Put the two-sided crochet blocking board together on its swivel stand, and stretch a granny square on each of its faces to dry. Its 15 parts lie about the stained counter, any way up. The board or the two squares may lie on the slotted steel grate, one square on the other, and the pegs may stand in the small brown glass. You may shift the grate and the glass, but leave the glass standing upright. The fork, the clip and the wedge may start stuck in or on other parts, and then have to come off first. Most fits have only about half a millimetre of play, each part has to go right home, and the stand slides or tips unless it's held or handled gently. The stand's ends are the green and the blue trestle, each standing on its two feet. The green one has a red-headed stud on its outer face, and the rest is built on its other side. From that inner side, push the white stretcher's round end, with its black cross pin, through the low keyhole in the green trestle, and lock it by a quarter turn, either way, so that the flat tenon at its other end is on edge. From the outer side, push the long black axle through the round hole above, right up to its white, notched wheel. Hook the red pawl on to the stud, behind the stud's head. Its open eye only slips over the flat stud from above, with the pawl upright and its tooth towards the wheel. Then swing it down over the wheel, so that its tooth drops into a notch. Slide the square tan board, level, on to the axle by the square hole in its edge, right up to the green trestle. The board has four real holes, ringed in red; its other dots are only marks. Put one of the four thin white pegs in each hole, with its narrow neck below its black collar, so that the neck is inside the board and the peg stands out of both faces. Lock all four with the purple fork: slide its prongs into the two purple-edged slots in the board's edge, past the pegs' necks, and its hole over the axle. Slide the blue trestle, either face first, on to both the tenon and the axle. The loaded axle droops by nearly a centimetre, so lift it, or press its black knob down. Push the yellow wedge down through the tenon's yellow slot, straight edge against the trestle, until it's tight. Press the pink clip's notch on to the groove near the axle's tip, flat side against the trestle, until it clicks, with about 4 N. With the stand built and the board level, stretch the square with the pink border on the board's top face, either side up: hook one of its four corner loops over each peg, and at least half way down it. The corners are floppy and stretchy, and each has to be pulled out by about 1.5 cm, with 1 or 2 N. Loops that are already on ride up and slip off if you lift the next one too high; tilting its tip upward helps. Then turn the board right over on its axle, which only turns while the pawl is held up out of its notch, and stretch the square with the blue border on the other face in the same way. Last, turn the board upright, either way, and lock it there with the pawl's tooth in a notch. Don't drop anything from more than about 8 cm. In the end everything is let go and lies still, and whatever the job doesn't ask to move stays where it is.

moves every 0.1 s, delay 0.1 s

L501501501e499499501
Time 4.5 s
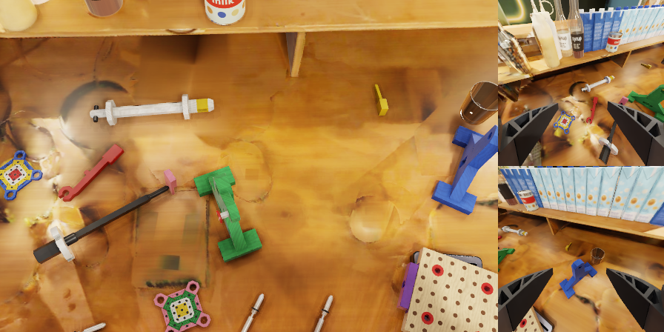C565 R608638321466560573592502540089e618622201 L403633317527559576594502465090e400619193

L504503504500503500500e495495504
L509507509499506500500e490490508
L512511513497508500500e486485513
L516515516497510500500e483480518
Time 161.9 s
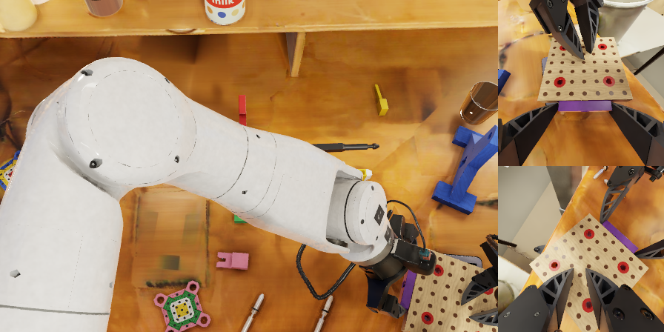C565 R586686273463591482457501590020e615553254 L563691283555581479464501407089e467583296

L500503500
L499503499
L498502499
L498502498
L498502498
L498502498
L498502498
L498502498
L498502499500500500460
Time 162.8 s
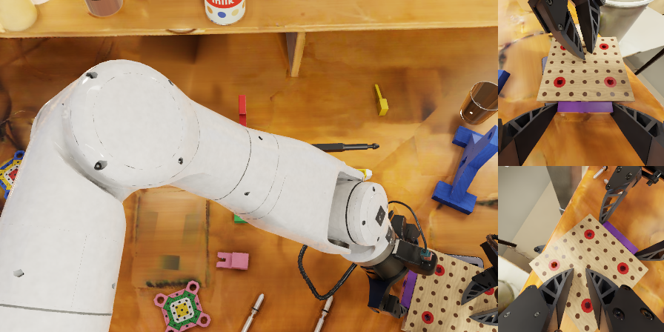C565 R586686273463591482457501590020e615553254 L563691284555581480464501407089e468584296

L498502499500500500460
L500501500500500500460
L500500500500500500460
L500500500500500500460
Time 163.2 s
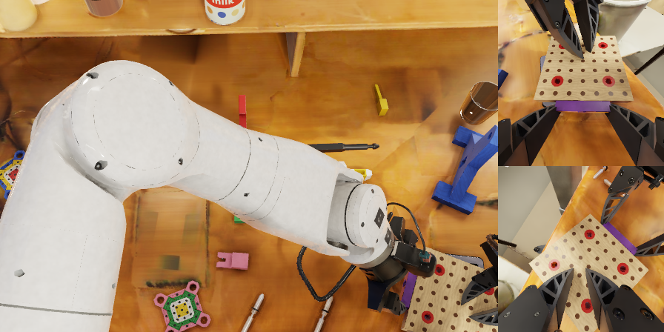C565 R586686273463591482457500590020e615553254 L563692283555581479464501407075e468584296

L500500500500500500460
L500500500
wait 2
L500500500
L498500501
L496500502
L494500503
L493500503
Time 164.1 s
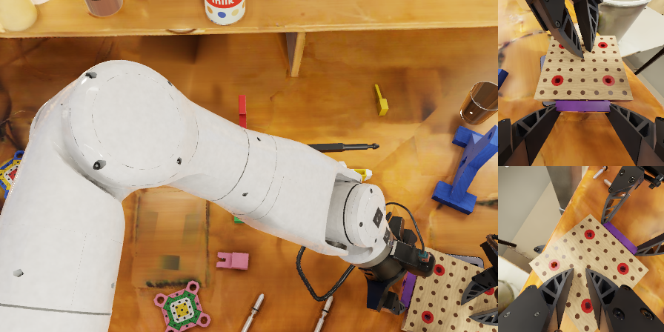C565 R586686273463591482457500590020e615553254 L562692283556581479464501407075e467584296

L493500503
L493500503
L493500503
L494500503
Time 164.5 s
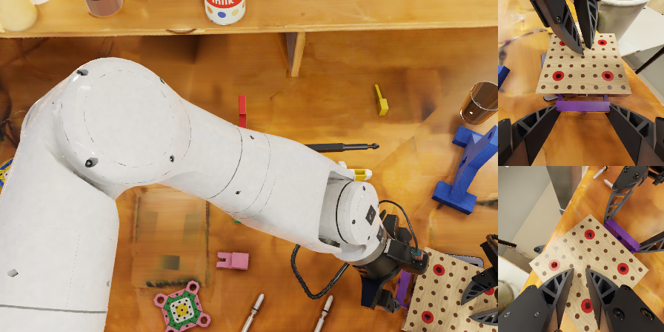C565 R586686273463591482457500590020e615553254 L560692284556581479464501407075e466583296

L494500503
L493500503
L493500503
L494500503
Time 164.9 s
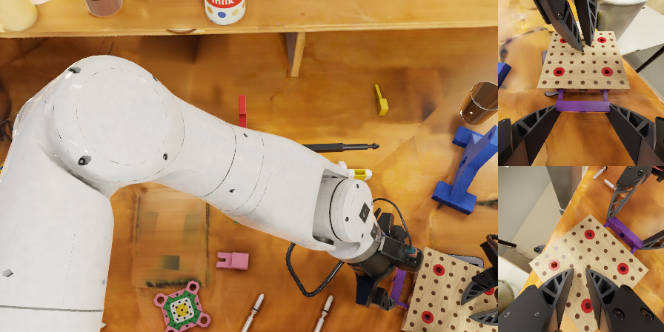C565 R586686273463591482457500590020e615553254 L559692285556581479464501407075e464583297

L496500502
L497500501
L498500501
L498500501
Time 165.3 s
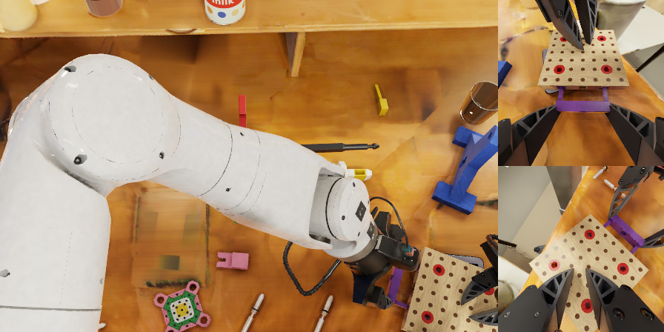C565 R586686273463591482457500590020e615553254 L558692285556581479464501407075e464583297

L498500501
L498500501
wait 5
L493500503
L485500506
L481500507
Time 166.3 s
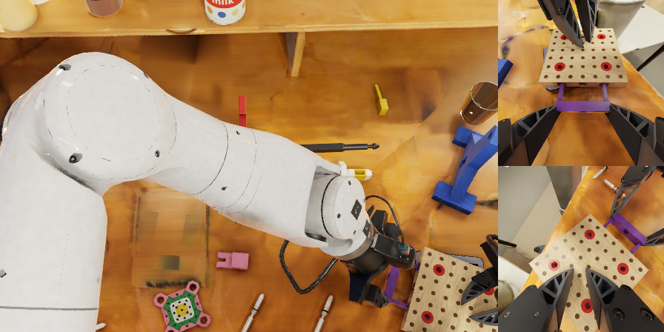C565 R585686273463591482457500590020e615553254 L555692286555581479464501407075e462582297

L481500507
L482500507
L482500507
L482500507
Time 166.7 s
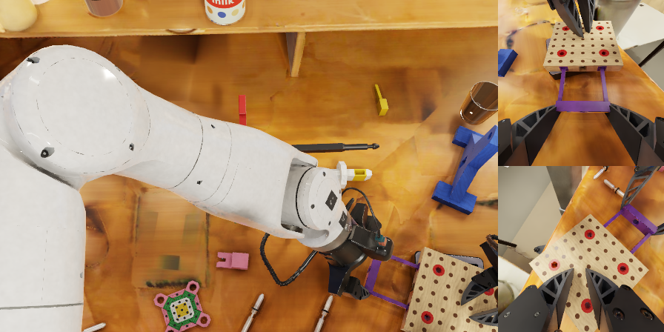C565 R585686273463591482457501590020e615553254 L548692289555581479464501407075e457580297

L481500507
L481500507
L481500507
L484500507
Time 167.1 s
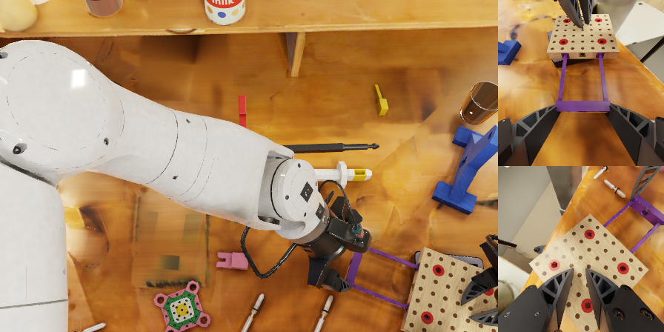C565 R585686273463591482457501590020e615553254 L541692292555581479464501407075e452579296

L486500506
L489499504
L494499502
L496499502
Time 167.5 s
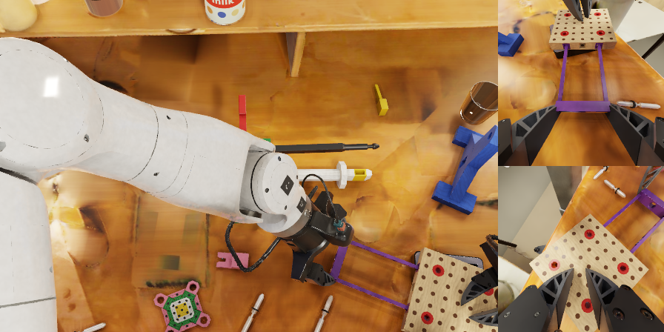C565 R585686273463591482457501590020e615553254 L535692294555581479464501407075e448577296

L497499502
L496499503
L497499502
L497499502
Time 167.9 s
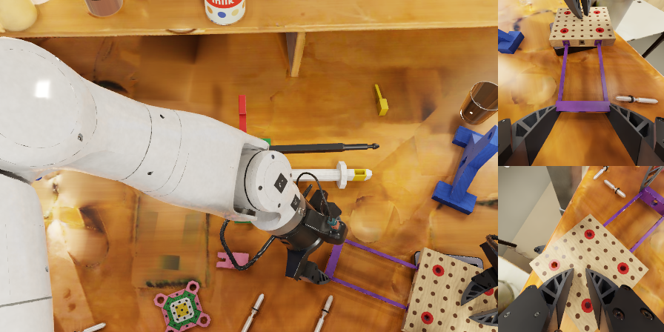C565 R585686273463591482457501590020e615553254 L533692295555581479464501407075e447577296

L497499502
L497498502
L499498502
hold
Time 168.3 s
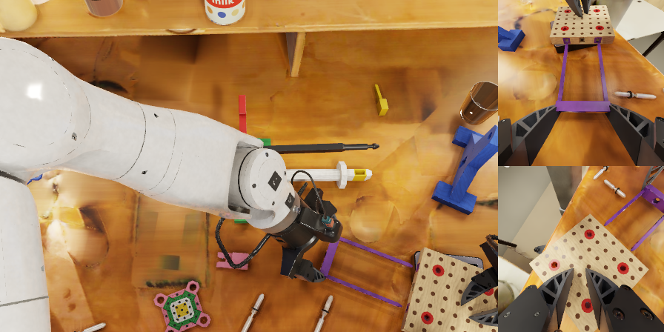C565 R585686273463591482457501590020e615553254 L531692295555581479464501407075e446577295

hold
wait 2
R501489500500501499540 L501487500500499500490
R501477500500502499540 L500474500
R500482500500507496540 L497479500501492500490
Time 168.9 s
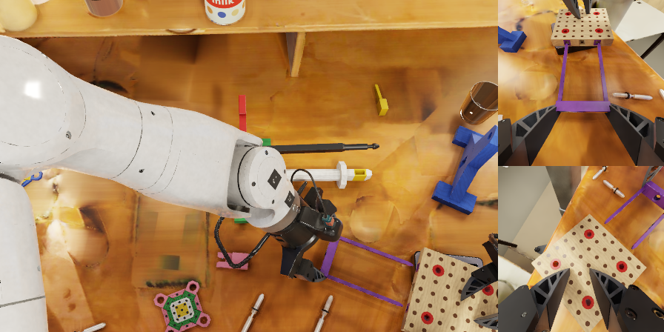C565 R586683273463591482458501591042e614551254 L531689295555581479464500407075e445575295

R501493499500512493522 L493491499501485501490
R500498496500514493510 L490500493500483502490
R501499497500514493500 L490503494500483502490
R499500497500508496500 L493503495500490501490
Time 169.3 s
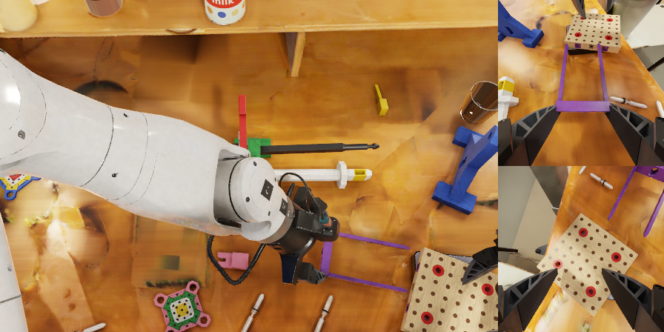C565 R587680273470595488475504597074e609545252 L529686295556582492484502401075e439571293

R499500498500507496500 L493503494500490501490
R500500499500510494500 L492504495500487501490
R499499499500509495500 L494504493499489501490
R498499499501508496500 L494504494499489501490
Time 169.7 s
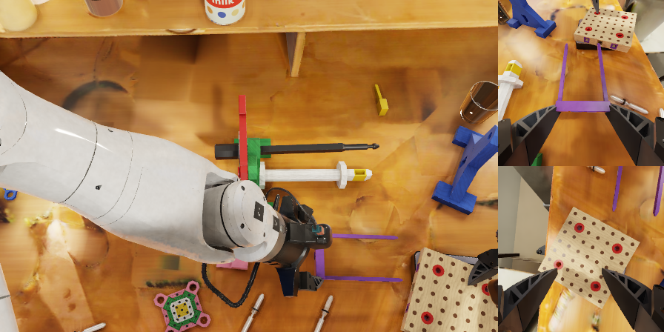C565 R588681273477597492489506599074e608543252 L526687294556583503501503400075e436572292

R499500499501509496500 L494503495500489501490
R498500498500508496500 L494503494500490501490
R498499499500506498500 L497502495500493500490
R497499500501505498500 L497502495499493500490
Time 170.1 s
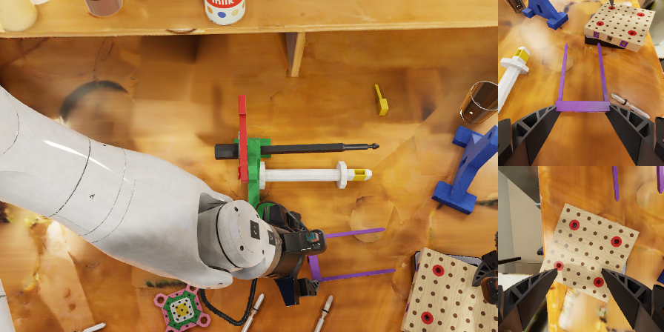C565 R589681272483598495502506600074e607542252 L523688293554584511516503401075e433575292

R500500500501506497500 L496502496499492501490
R498500499500506497500 L496502495500493501490
R498499500500506498500 L497502495500493500490
R497499500500505498500 L497502495499493500490
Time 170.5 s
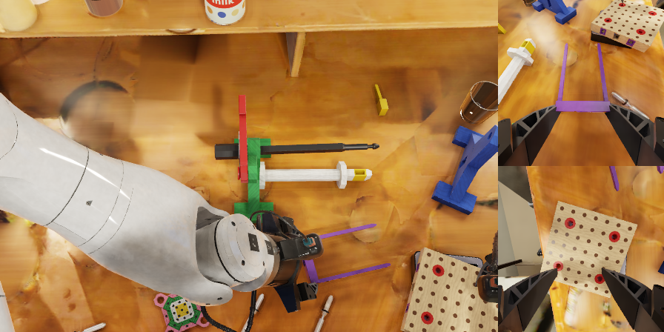C565 R589681272487599496511505599074e607542251 L521689292551584517526504404075e432576292

R498500501501503499500 L498501496499496500490
R497500501501503499500 L499501497500496500490
R498500499500505498500 L498502498500494501490
R497500499500505498500 L497502495499493501490
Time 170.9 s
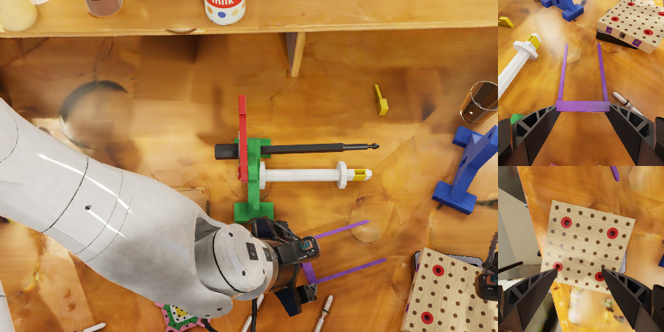C565 R590681272491600497518504598074e607542251 L520689292549584521534504406075e432578292

R497500500501505498500 L497502495500493500490
R498500500501506498500 L497502495500493500490
R497500500500504499500 L498502496499495500490
R498500500500507496500 L500501497
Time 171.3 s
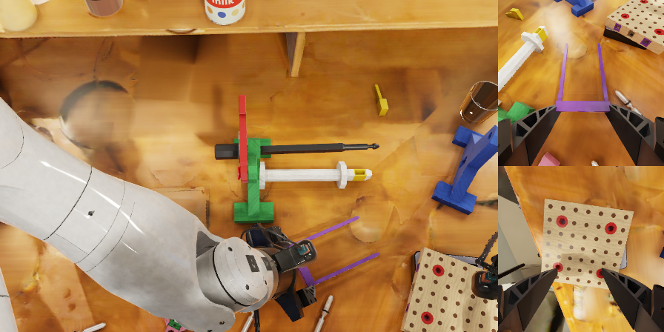C565 R590682271495600498526503597074e608542251 L519690291546585526543505410075e431581292

R499501499501513493500
R496501499501508497500
R494500500
R497500500
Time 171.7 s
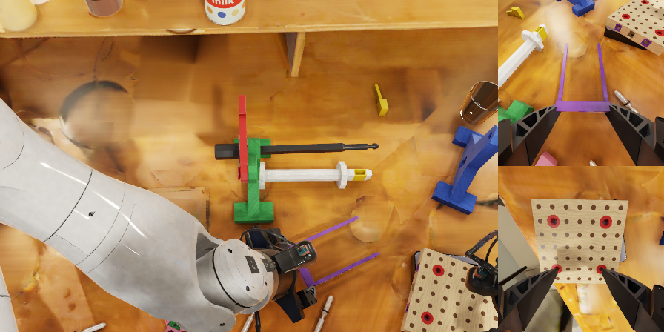C565 R591682271502600499537501593074e609544251 L519690291546585526544504410075e431581292

R498500501
R498500500
R498500500
R498500500
R498500500
R498500500
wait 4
L500503500501500501490
L500505500
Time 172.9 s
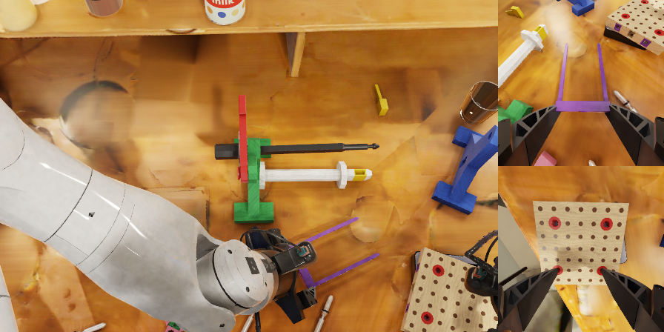C565 R590682271501600499537501593074e609544251 L518690290546585527544504410075e431582292

L501506499
L500507501502500500490
L499506501
L499506499
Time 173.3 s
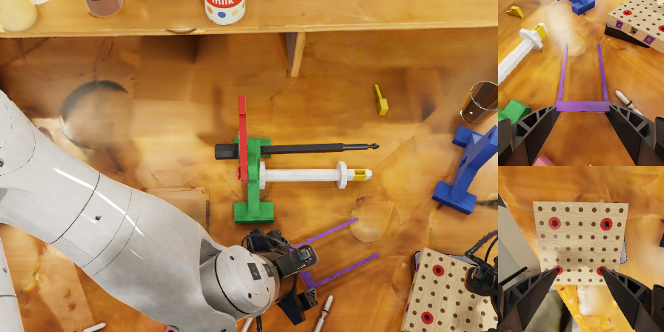C565 R590682271501600499537501593074e609544251 L519692290546584528544506410075e433584293

L500506501
L500505501
L499503501
L499501501
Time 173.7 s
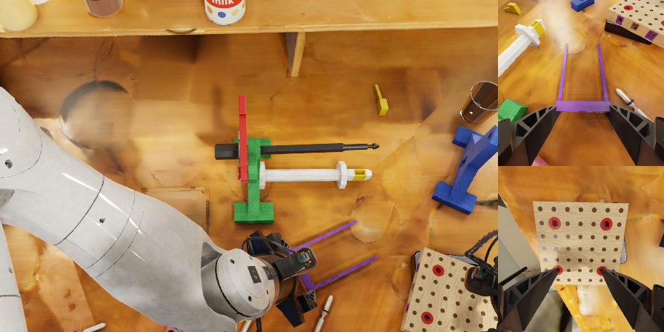C565 R590682271501600499537501593074e609544251 L519694290546584528544506410075e433585293

hold
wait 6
L500500501500500501516
L500500501500500501516
L501500501500500500514
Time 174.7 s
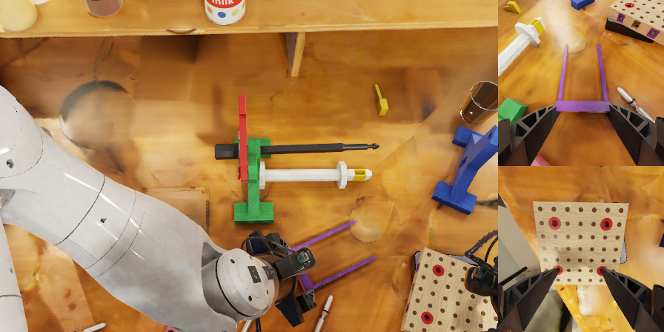C565 R590682271501600499537501593074e609544251 L519694290545585528544506410082e434585293

hold
hold
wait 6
L494488496
L487477492
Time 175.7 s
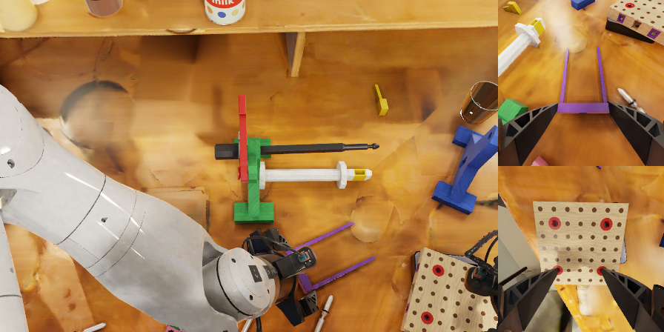C565 R590682271501600499537501593074e609544251 L518693290545585528544506410089e433584293

L484473492
L484475493
L490485496
L496495499
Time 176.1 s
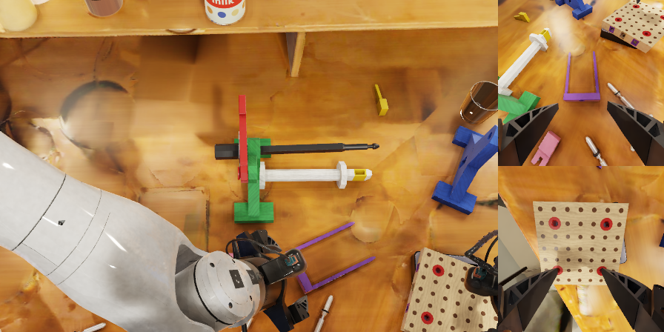C565 R590682271501600499537501593074e609544251 L514684287546584528544506410089e427577290

hold
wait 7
R500502500
R500504500
R500505500499501499500
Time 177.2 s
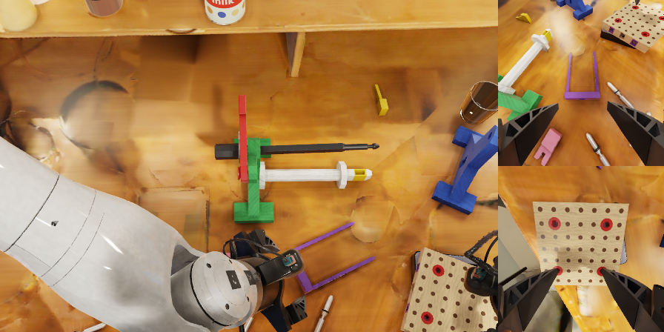C565 R590682271500600499537501593074e609544251 L513684287545585528544506410089e426576289

R500505501
R499505501500501500500
R500504501
R501502500
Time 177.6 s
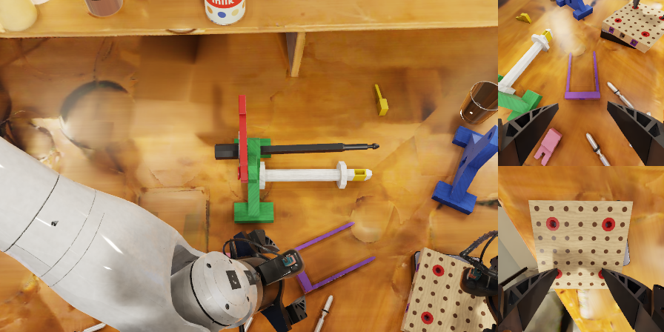C565 R589684271501600499538501593074e611546252 L513684287545585528544506410089e426576289

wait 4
R501501500
R501502500
R500502500
R499502501
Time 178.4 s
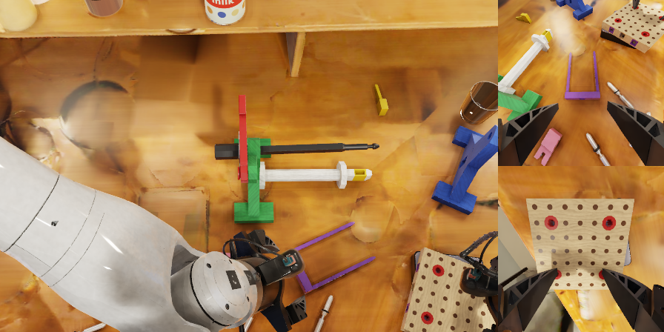C565 R590685271501600498538501592074e611547253 L513684287545585528544506410089e426576289

R500502501
hold
R500502501
R499502501
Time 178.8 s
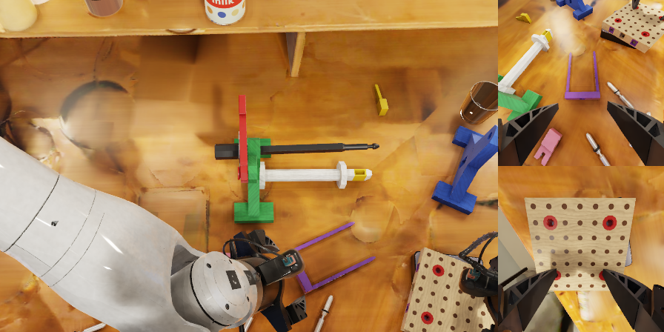C565 R590686271501600498538501592074e612548253 L513684287545585528544506410089e426576289

R499502501
hold
R500502501
hold
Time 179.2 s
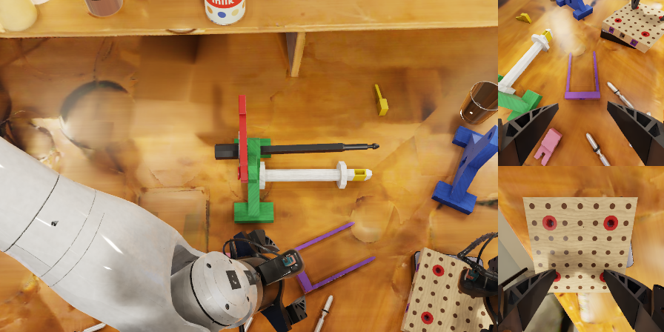C565 R590686271501600498538501592074e612549254 L513684287545585528544506410089e426576289

R500502501
hold
R500502500
hold
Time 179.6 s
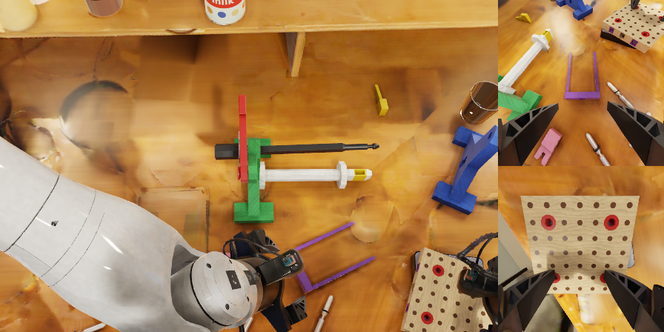C565 R590687271501600498538501592074e612549254 L513684287545585528544506410089e426576289

hold
hold
hold
R500500501500500500460
R500500501500500500460
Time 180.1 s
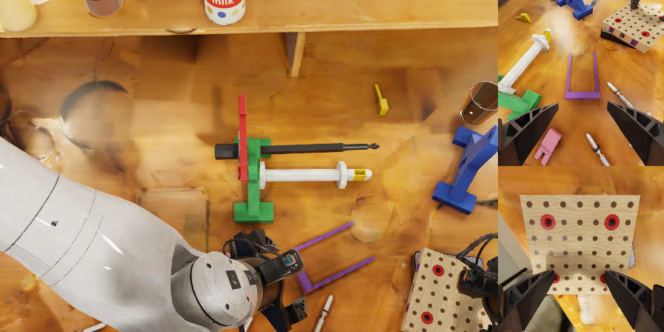C565 R590687271501600498538501592073e613550254 L513684287545585528544506410089e426576289

R500500500500500500460
R500500500500500500460
R500500500500500500460
hold
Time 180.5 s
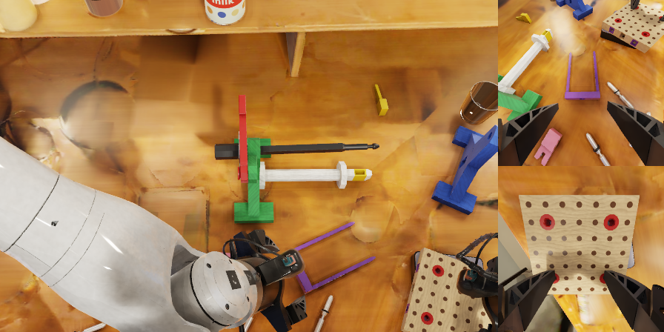C565 R590687271501600498538501592072e612549254 L513684287545585528544506410089e426575289

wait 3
R499485501 L504478508500502499460
R499471502 L508457515500503498460
R500459510501498500490 L512442524502502497467
R500454516501497500490 L512442524502502497486
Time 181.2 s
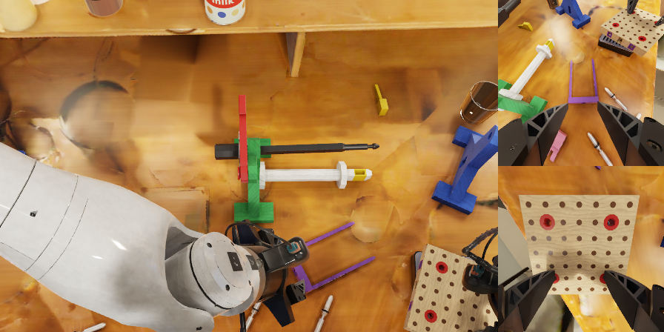C565 R589680272500600498538502593072e608543250 L514674289546585525541504409053e423568285

R500450521502496499490 L512442524503503497495
R498449524502495499490 L511443525503502497500
R498453528502494499490 L512442525502502497500
R498457532502494499490 L512442525502502497500
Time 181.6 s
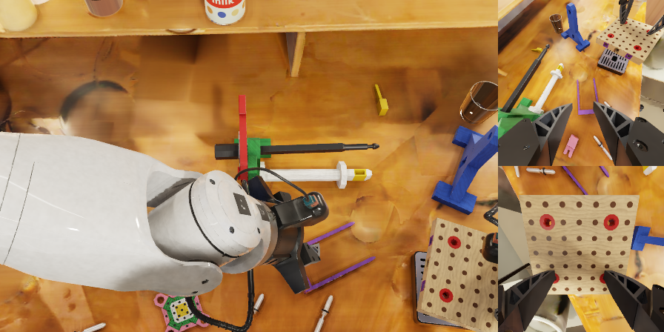C565 R588661279500600497532502595072e597530239 L519652296550584523537503407044e418556276

R498474526502496499490 L509458520502501498500
R499489520502497499490 L505475513
R498496513 L503484508501501499500
R498497513500498500490 L503484507
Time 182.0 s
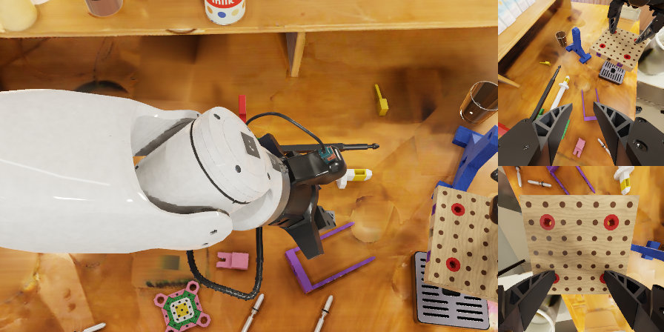C565 R587652288501600499527500596072e593528237 L521638301552583523535504407044e417550271

R498497513 L503484508
R498497514500498501490 L504483508500501499500
R498496514500498501490 L504484508
R498497511 L503487507
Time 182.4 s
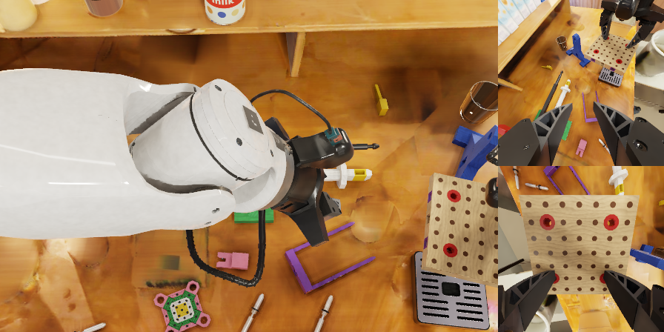C565 R587651293501600499524501597072e593528241 L522633304552582522534503406044e416549270

R498498512500498500490 L500490507501501498500
R498499514500497500490 L498491509
R498500516 L496491511500501498500
R497500515501498500490 L497492511500502498500
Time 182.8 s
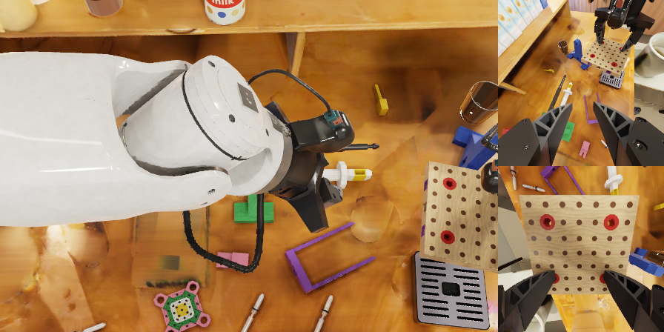C565 R586650298501600499521501598072e593529244 L522629306554581521532503405044e415549268

R497500515500497500490 L497492512
R497499515 L496493511500501499500
R498499516500498500490 L496492511500502498500
R498499512 L497494509
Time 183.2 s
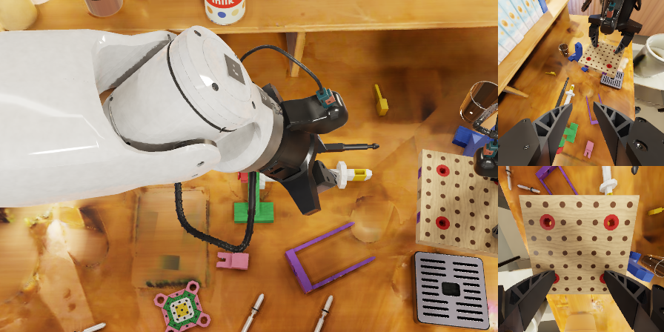C565 R585650303501600498519501598072e593530249 L521627309556581520530503405044e414550268

R498500512501498500490 L495497511500501499500
R498500513501497500490 L493499512500503498500
R498499515 L491500514500502498500
R498499515500498500490 L491500514500502498500
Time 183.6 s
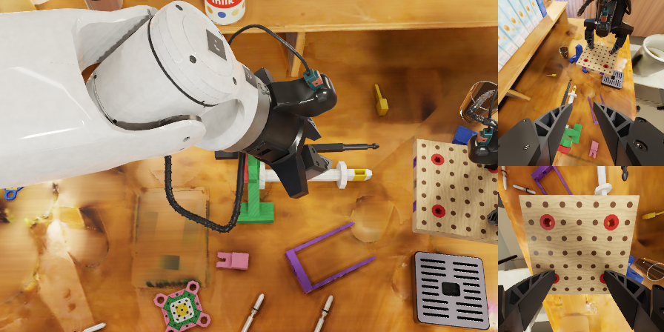C565 R585650308501600499516501599072e592531253 L519625313558579518526503403044e412552268

R497500515500497500490 L491499514500502497500
R498500515 L491499515500502497500
R498500515500498500490 L491500514500502498500
R498499513500498500490 L492500512500502498500
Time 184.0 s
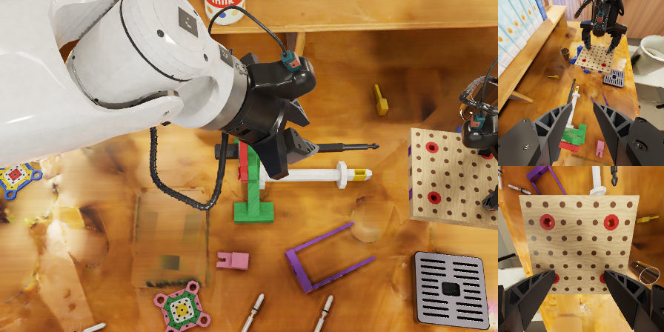C565 R584651314501600499513501599072e591533257 L516625318561578515522502402044e410554267

R498502512500497500490 L492500512499502498500
R498504513 L491500513499502498500
R498505513501498499490 L491500515500502498500
R498505513501497500490 L490501514500502498500
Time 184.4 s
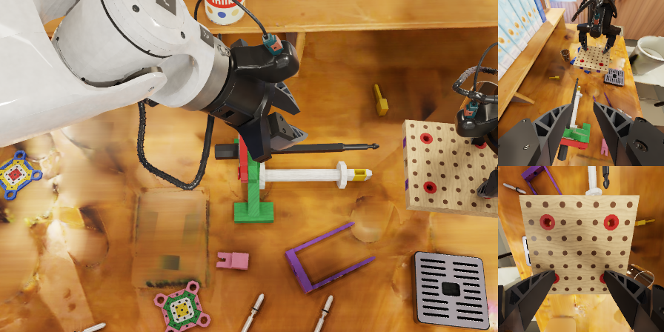C565 R583652319501600499510501600072e590535262 L513625323564576512518501402044e409556268

R498505513500497500490 L490501514500502498500
R498505512500498500490 L490501514500503498500
R498505513500497500490 L490501514500503498500
R498504511 L492501512
